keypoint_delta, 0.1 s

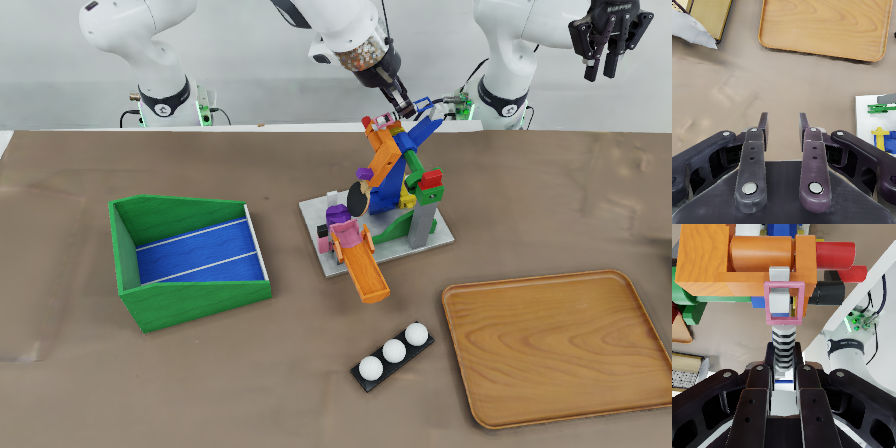R 140 641 708, 50 85 17, -33 1 94, 16. L 449 556 710, 10 94 -33, -96 1 -27, 31. Camera 896, 2 82 58, 100 -2 0

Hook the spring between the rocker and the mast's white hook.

R524494504489504512500504483 L500500500495500499504500502
